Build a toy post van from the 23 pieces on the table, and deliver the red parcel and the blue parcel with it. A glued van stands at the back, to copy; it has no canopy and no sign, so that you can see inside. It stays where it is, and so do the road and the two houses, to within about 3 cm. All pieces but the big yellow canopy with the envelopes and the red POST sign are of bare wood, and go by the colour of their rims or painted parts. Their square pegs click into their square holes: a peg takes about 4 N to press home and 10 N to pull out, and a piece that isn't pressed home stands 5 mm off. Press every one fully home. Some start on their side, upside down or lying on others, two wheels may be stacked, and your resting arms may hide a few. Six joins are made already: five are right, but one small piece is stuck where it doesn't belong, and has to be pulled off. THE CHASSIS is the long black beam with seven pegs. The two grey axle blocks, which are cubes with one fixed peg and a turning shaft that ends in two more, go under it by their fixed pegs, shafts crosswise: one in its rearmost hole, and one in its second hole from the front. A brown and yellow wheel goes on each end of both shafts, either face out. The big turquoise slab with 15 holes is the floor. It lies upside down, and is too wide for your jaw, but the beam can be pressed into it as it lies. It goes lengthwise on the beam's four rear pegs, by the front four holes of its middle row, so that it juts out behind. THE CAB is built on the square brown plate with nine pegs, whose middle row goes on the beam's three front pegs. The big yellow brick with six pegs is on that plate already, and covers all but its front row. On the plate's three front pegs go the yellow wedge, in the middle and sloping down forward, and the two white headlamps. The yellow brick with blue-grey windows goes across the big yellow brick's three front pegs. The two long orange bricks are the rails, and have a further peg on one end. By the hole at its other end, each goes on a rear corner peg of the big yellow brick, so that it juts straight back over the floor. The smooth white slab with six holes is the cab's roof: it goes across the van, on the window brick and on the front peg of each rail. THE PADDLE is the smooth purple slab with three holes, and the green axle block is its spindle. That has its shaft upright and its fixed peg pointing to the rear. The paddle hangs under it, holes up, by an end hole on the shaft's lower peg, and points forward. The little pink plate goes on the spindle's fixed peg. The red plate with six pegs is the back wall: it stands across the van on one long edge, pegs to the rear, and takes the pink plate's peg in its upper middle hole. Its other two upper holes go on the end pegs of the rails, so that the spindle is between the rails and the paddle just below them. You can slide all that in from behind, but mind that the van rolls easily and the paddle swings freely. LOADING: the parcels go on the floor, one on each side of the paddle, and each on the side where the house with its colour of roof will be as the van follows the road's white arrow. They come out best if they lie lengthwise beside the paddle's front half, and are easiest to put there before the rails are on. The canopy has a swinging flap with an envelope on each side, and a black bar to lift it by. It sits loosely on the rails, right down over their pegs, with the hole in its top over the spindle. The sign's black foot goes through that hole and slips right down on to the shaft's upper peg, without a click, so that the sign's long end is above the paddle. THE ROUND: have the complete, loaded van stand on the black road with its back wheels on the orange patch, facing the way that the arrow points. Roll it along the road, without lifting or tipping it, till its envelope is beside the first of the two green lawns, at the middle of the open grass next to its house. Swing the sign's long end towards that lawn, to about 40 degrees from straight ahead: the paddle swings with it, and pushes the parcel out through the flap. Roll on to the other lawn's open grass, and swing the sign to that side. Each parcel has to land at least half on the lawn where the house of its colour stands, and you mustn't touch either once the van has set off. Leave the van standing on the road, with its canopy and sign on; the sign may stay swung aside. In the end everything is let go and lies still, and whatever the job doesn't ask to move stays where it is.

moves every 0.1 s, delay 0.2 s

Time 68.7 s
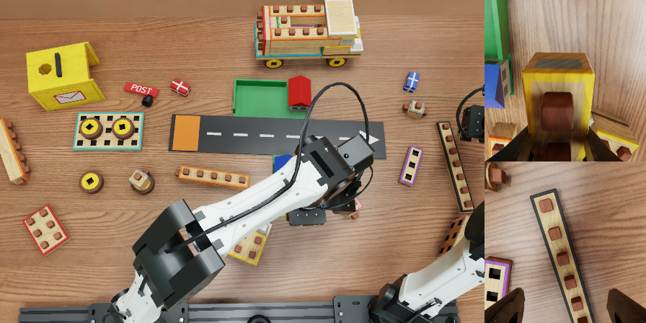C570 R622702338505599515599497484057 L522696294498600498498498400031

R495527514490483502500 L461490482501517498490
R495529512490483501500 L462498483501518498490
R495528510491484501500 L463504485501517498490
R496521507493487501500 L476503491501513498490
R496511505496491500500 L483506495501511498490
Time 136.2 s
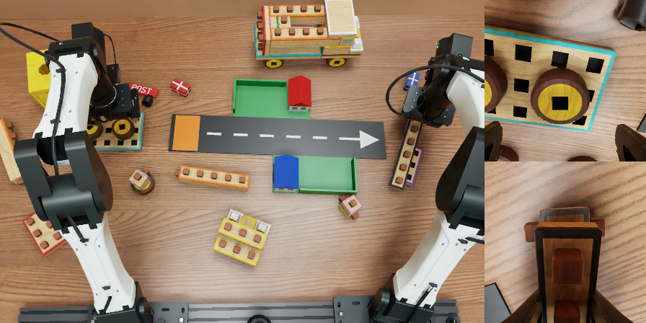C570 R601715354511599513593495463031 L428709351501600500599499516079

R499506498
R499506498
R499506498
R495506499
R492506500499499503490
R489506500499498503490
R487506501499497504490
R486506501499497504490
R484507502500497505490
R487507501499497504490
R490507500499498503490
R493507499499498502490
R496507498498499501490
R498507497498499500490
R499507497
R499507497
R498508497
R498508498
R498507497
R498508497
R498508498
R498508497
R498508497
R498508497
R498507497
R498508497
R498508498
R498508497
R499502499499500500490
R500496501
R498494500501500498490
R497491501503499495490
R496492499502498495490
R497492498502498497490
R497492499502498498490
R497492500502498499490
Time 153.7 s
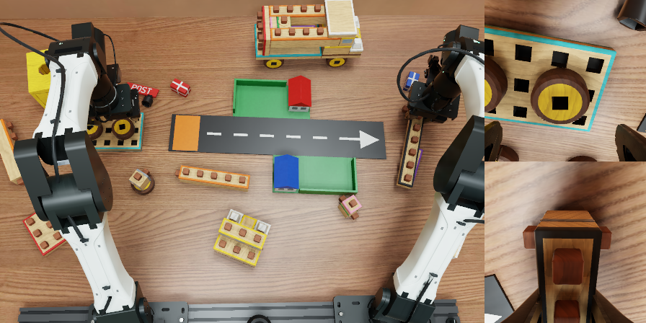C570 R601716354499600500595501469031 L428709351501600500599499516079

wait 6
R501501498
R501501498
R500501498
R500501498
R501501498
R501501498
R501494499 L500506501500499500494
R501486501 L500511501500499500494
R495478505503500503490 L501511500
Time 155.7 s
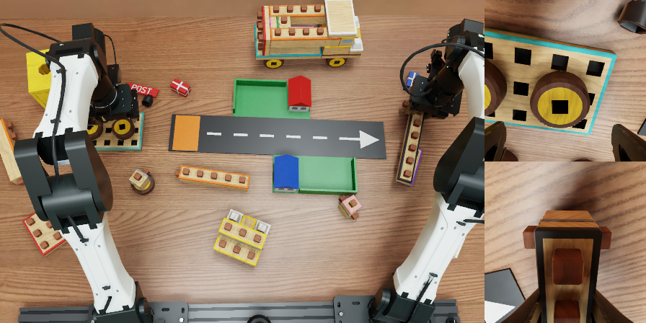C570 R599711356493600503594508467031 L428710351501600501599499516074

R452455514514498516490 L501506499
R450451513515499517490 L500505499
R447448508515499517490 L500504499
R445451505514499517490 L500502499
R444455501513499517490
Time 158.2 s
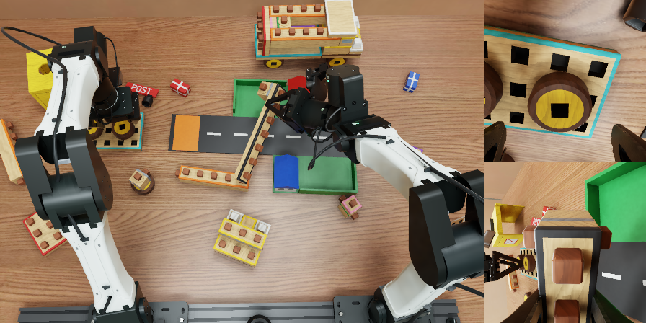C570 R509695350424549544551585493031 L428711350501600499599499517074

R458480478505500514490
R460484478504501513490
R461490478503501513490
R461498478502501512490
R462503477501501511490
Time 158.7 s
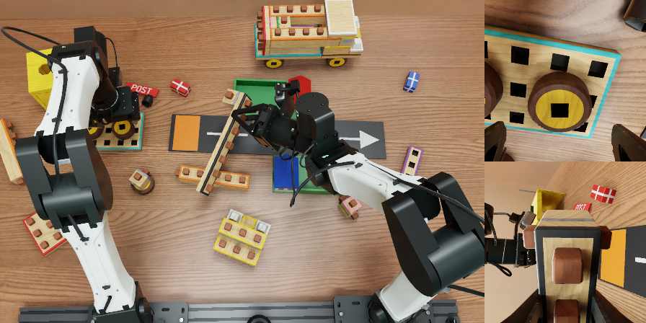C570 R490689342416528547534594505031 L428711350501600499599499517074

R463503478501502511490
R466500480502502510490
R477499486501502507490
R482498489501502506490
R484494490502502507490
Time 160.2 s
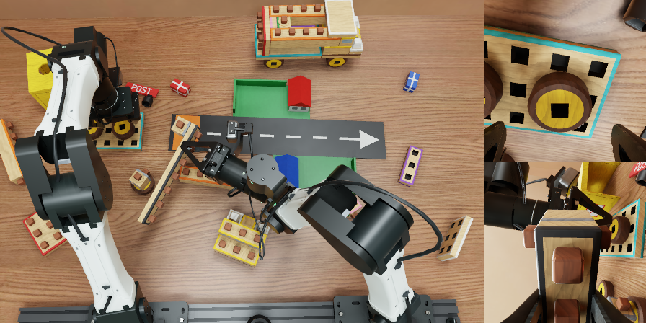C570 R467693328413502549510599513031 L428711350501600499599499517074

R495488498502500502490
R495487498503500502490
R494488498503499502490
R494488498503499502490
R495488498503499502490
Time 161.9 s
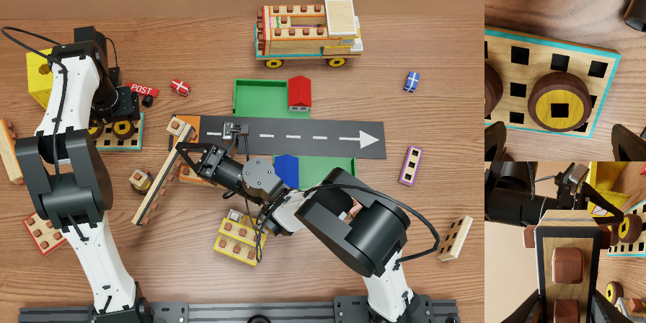C570 R465690327413499549507599515031 L428711350501600499599499517074

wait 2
L500507499
L500513498500501500500
L500512497
L500511498
L500510500
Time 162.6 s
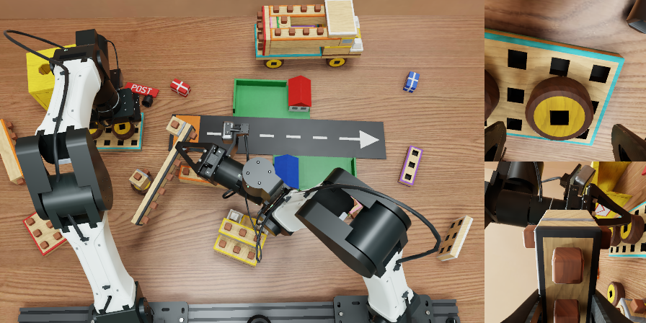C570 R465690327413499549507599515031 L428714350501600500599499517074

L501511499
L500512498
L500510498
L500511499
L500511501
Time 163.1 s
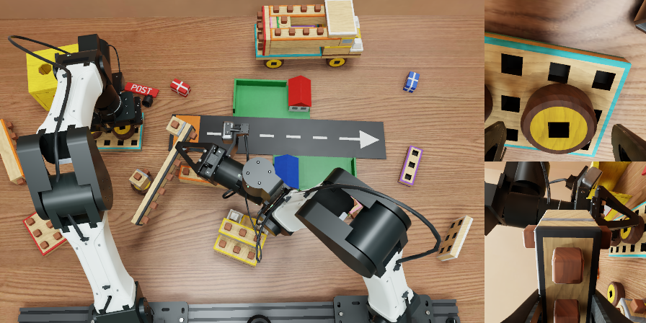C570 R465690327413499549507599515031 L428717350501600501599499517074

L500511501
L500509500
L500505500
L500504500
L500503500
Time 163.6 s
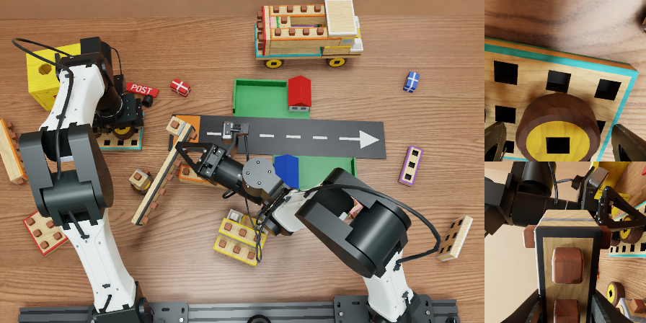C570 R465690327413499549507599515031 L428719351501600500599499517074

L500503500
hold
hold
hold
hold
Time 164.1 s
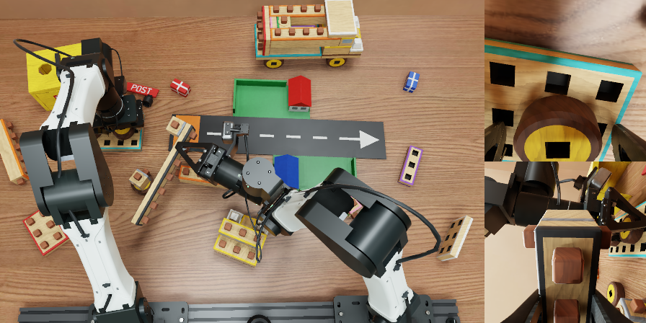C570 R465690327413499549507599515031 L428720350501600499599499516074

L500500501501500500463
L500500501501500500463
L500500500500500500482
L500500498500500500488
L500500498500500500488
L500500498500500500488
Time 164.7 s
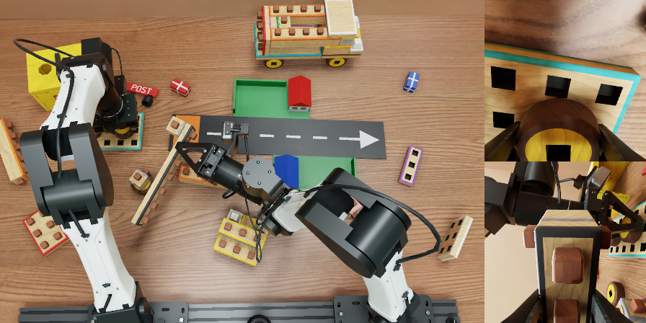C570 R465690327413499549507599515031 L428721351501600500599499516051

hold
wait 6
L500492500
L500485502
L502476503501503500490
L504467508505506500490
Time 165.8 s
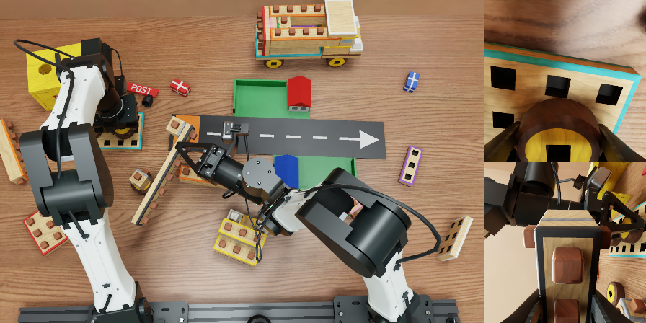C570 R465690327413499549507599515031 L428721349501600498599499516051

L510452509508511500490
L515438507511514500490
L522426506514516500490
L529423504515517500490
L533427498513516499490
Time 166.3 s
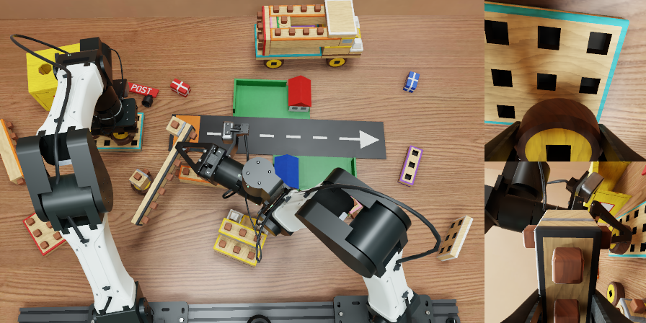C570 R465690327413499549507599515031 L431710345501600496600499505051

L535432495512516498490
L537435493512516498490
L538436492512516498490
L542438490512518497490
L544441489513519497490
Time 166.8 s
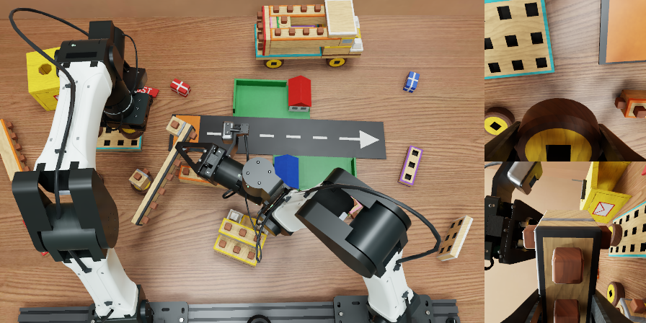C570 R465690327413499549507599515031 L443689338501600502599499484051

L537455493512516497490
L527467497511512497490
L518477500508509497490
L515483499506507497490
L516484498506507497490
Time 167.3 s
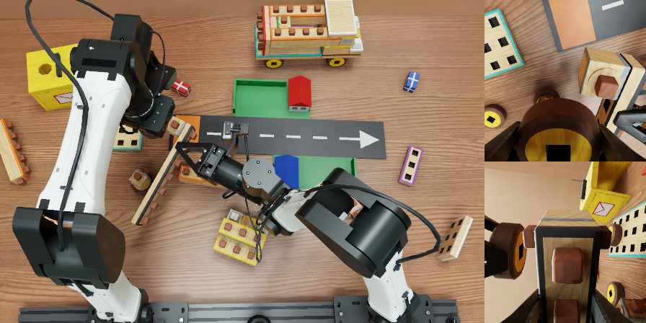C570 R465690327413499549507599515031 L455678333504600509594500465051

L516485497506507497490
L516484498506507497490
L514485500506506497490
L511486501505504497490
L509487501505502497490
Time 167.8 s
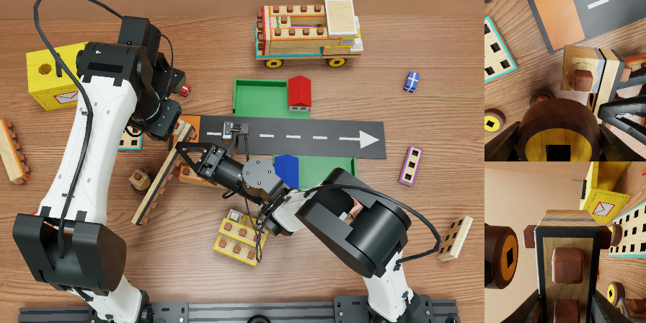C570 R465690327413499549507599515031 L458677332505599510591500458051

L508487502505502497490
L508487502505501497490
L508486502505501497490
L507486502505501498490
L506488502505501498490
L504491503504500498490
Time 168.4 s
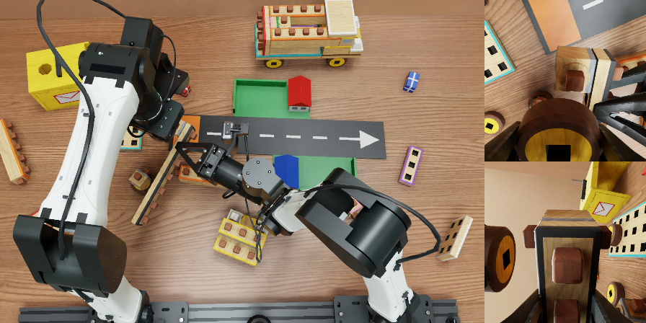C570 R465690327413499549507599515031 L460676331506599511590499457051

L502494503
L501496502
L500497503
L500497503
L500498502
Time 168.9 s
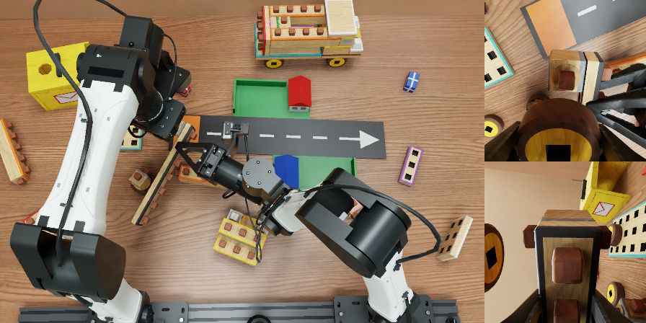C570 R465690327413499549507599515031 L460674332508599514590499456051

hold
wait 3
L502506503499501501490
L504509505500503501490
L505512507500503501490
L504515506498503501490
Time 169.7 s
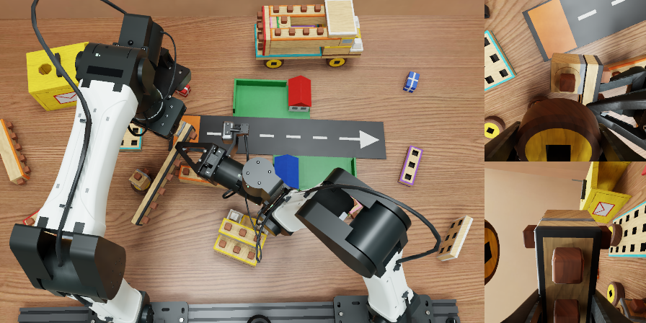C570 R465690327413499549507599515031 L461673333508598516590500456051

L503518504496503502490
L502518502496503502490
L502518503496503502490
L501518502496504502490
L502520502496504502490
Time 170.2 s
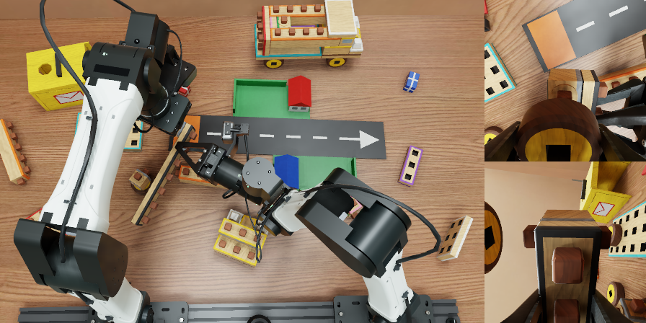C570 R465690327413499549507599515031 L463674335509598518589500455051

L501519501496504502490
L500518498495503502490
L499518497495502502490
L499518497495502502490
L499518497494502502490
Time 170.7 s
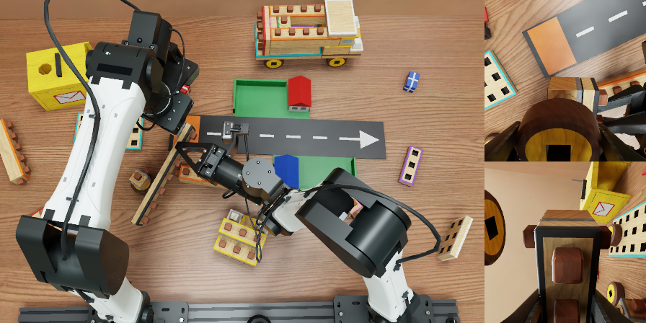C570 R465690327413499549507599515031 L464675337509598519588501453051

L499518496494502502490
L499515496495502502490
L499509497497501501490
L499503499
hold
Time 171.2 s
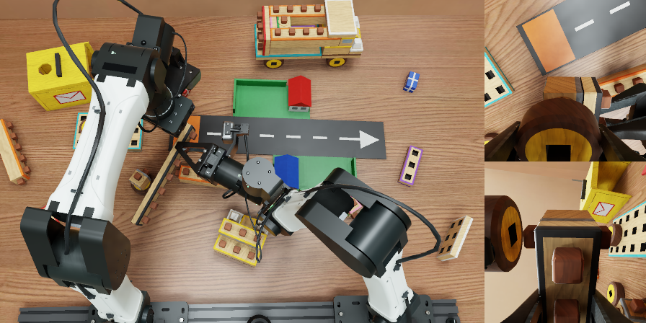C570 R465690327413499549507599515031 L464679336508599514587500451051

hold
L499502500
L500503500
L500503500
L500502501
L500502501
hold
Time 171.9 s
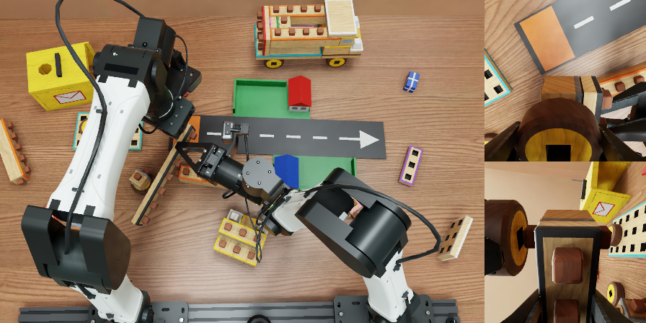C570 R465690327413499549507599515031 L464680336508599514587500451051

L500502500
hold
L500501501
L500501501
L500502501
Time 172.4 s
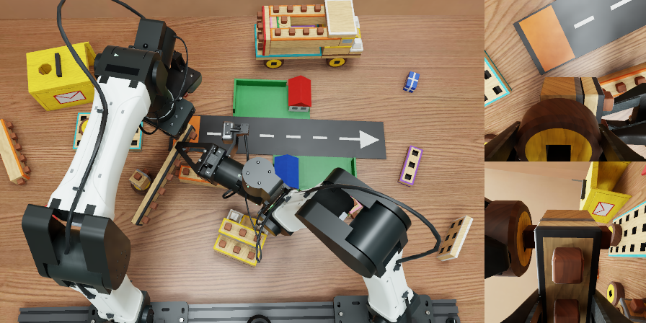C570 R465690327413499549507599515031 L464681336508599514587500451050

L500503500
R500496500502499501490 L500504499499500501490
R499492499503499502490 L500504499
R499491499503499502490 L500505499
R499491500503499502490 L500505499
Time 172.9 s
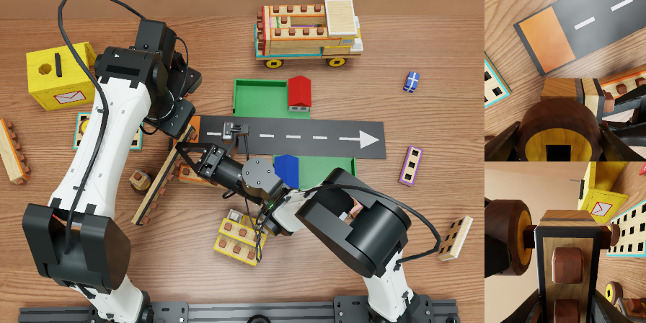C570 R465691327413500549508599514031 L464682336508599514587500451050

R499491500503499502490 L500504499
R499491500503499502490 L500504498
R499491500503499502490 L500504498
R499491500503499502490 L500504498
R499491500503499502490 L500503499
R499491500503499502490 L500503499
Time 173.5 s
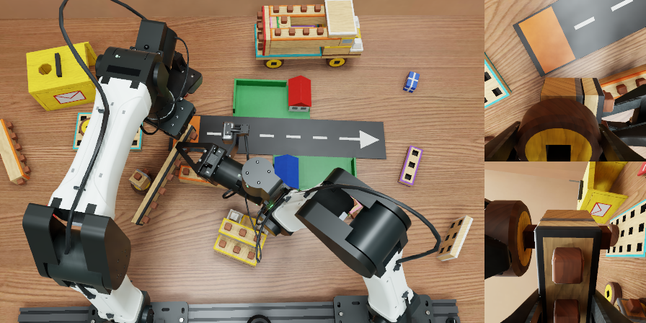C570 R465691327413501549508599514031 L464682336508599514587500451050

R499491500503499502490 L500503499
R499492500503499502490 L500503499
R499492500503499502490 L500503499
R499492500502499502490 L500503499
R499493500 L500503499
R499493499 L500503499
R499493499 L500503499
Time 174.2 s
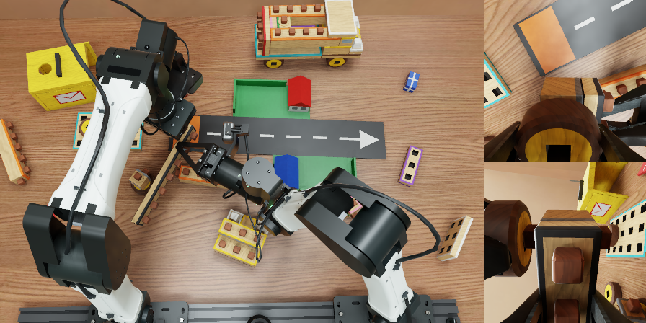C570 R465691328413500549508599514031 L464682336508599514587500451050

R499493500 L500503499
R499493500 L500503499
R499494500 L500503499
R499494500 L500503499
R499494500 L500504499
R499495500 L500504499
R499495500 L500504499
R499495500 L500504499
R499496500 L500504499
R499496500 L500504499
R499496500 L500504499
R499496500 L500504499
R499496500 L500504499
R499496500 L500505499
R499496500 L500504499
R499496500 L500504499
R499496500 L500505499
R499496500 L500505499
R497495497502499500490 L502504502499500499490
R495495493502497500490 L504503504500500499490
R493495491502496500490 L505502506501501499490
R492496489502495500490 L506501507502501498490
R491496487502494500490 L507501508502501498490
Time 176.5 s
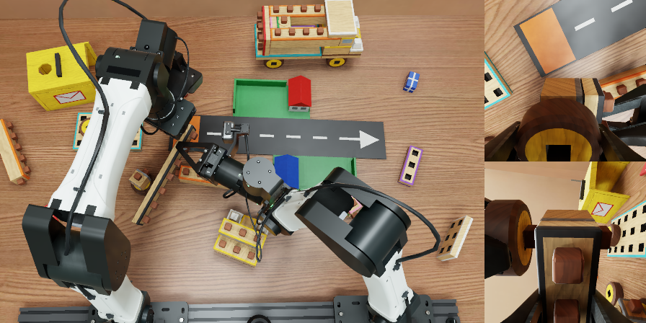C570 R465691328413500549508599515031 L464681336508599515587501451050

R492505486499494498490 L508500508501501497490
R494505489499495498490 L506502505
R496505492499497498490 L505503504500500498490
R497505494499498498490 L504504502499500498490
R499506496498499498490 L502505501498500499490
R500506499498500498490 L501506499497500499490
R501505500498501498490 L501507498497500500490
R501505500 L501507499497500500490
R501505500 L501507499497500500490
R501505500 L501507499497500500490
R501505500 L501507499497500500490
R501505500 L501506499497500500490
R501505500 L501506499497500500490
R501503500 L501505499
L501503499
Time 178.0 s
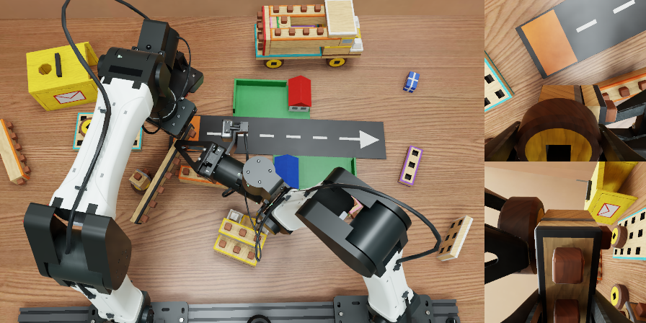C570 R465689328412498548507598516031 L464682337507599515587502451050

L500502499
L501502499
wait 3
L500500499
L500499500500500500490
hold
hold
L500500499500500500528
L500500499500500500528
R501503499 L500499499500500500517
R500510500 L502498499
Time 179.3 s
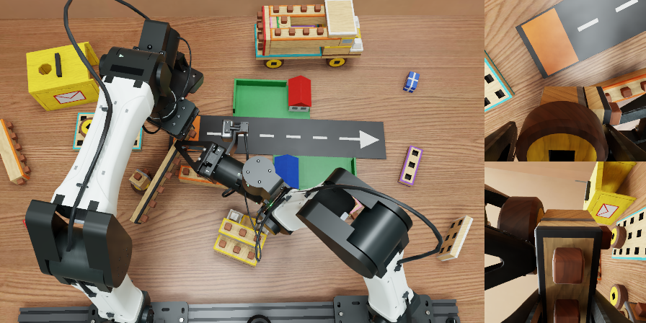C570 R465687328413496549506598518031 L463683337505599514587502451076

R500510500 L502498499
R500509500 L502498499
R500509500 L502495499
R500509500 L502493500
R500509500 L502487501
R500509500 L502481501
R500508500 L501473500
R501509502 L501465501504500498500
R501511503497501498490 L487468506504502498500
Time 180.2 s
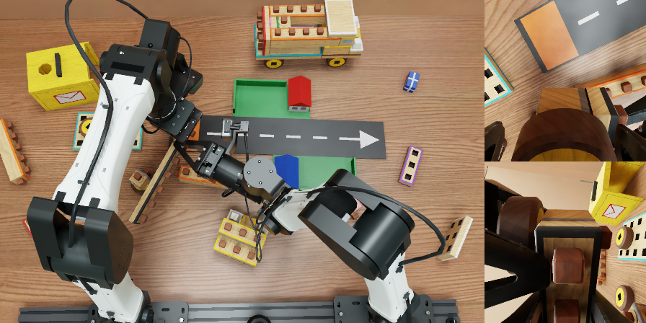C570 R464686327412495548504598519031 L463682335504599510587501451076

R501512503497501498490 L472473512505504499500
R502511503497501498490 L466480514504505499500
R502511503497501498490 L461489515504505499500
R502511502497502498490 L456493518506504502500
R503510502498502498490 L448495520507502505500
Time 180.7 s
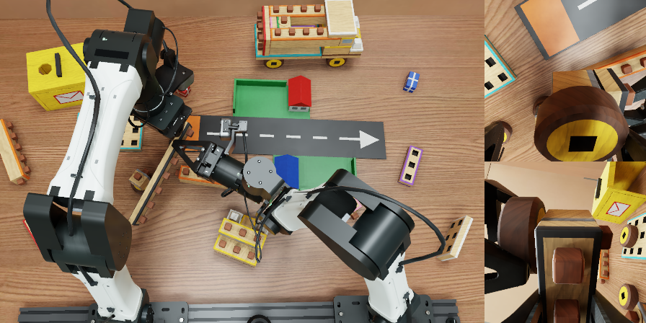C570 R464686327412495547504598519030 L459680335509600502584494446077

R503508502 L437499522508500509500
R504507502 L426503525508499512500
R505506501 L427500523509496516500
R506504500 L429496522510494519500
R506502499 L429492521511491523500
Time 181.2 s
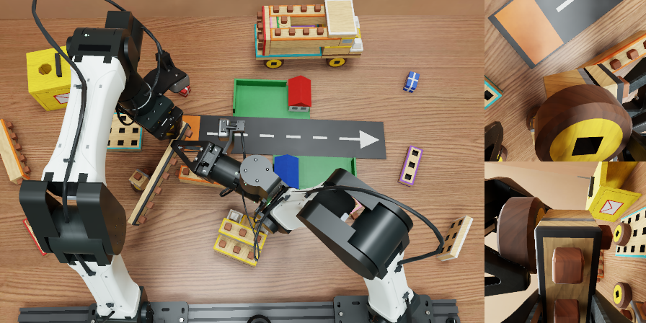C570 R463688327412498547507598517031 L458684336525597496575478438078

R506501499 L429491521511489523500
R506501499 L429492521511489523500
R506501499 L429492521511488523500
R506501499 L429492521511488523500
R506501499 L429492521510488523500
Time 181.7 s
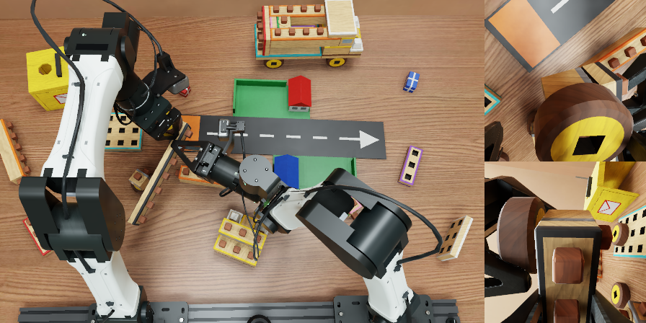C570 R463688327412498547507598517031 L458684336526597496573478435078

R506502499 L429492521510488523500
R506501499 L429492521511488523500
R506501499 L429491521511488524500
R506501499 L429492521510488524500
R506501499 L429492521511487524500
R500500500500500500490 L500500500500500500500
hold
L495500503
R500497500 L493496504503499502500
R500496500 L493495504503499502500
R500497500 L494497503
R500497500 L498499501501499500500
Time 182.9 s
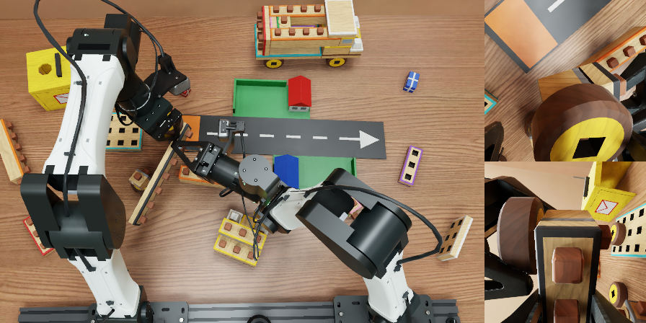C570 R463689327412499547508598516031 L458685335527596494572476435077

R500497500 L500500500500500500500
R500497500
R500497500 L498500500
R500497500 L497500500
R500497500 L497500500
R500497500 L497500501
R500498500 L497500500
R500498500 L497500500
R500498500
R500497500
R500497500
R500498500
R500498500
R500498500
R500498500
hold
R500499500
R500500500
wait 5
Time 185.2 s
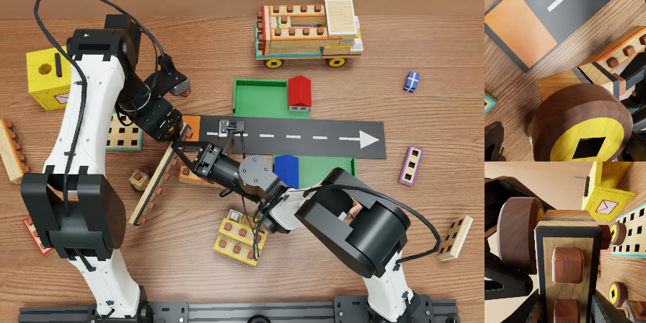C570 R463689327412499547507598516031 L458685335527596494572476435077

L500492502
L500484503
L500474506
R500504501 L500469507504500500500
R500508501497500497490 L489473498507500502500
R501510500497500496490 L479477488509500505500
R501509500497500497490 L475479481508500506500
R501504499 L469484486509501506500
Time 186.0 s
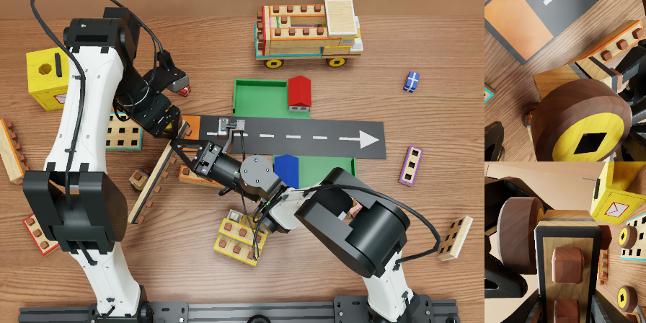C570 R463687328412496547506598518031 L456683333524596488573474437077

R501503499 L465492494509501506500
R501503499 L464498497508502505500
R501494499505500498490 L464502501507502505500
R501485499510499497490 L465502505507503505500
R501480498514499496490 L467501507507503504500
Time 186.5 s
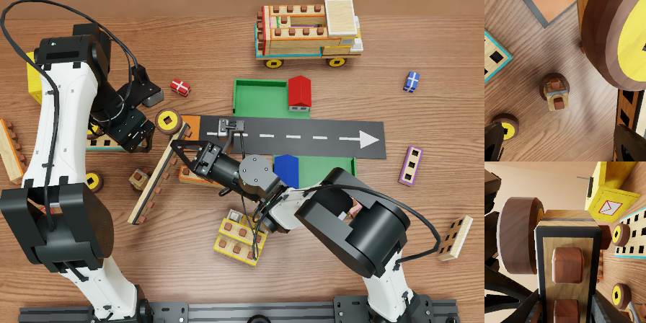C570 R463688328412498547507598517031 L442686329517598491576481438077

R501477498517499496490 L468505510506503504500
R501479499518498495490 L468512512505503504500
R501482500517498495490 L470515513504502504500
R501481501518498495490 L471517514502502503500
R500478501519498495490 L471517517502502503500
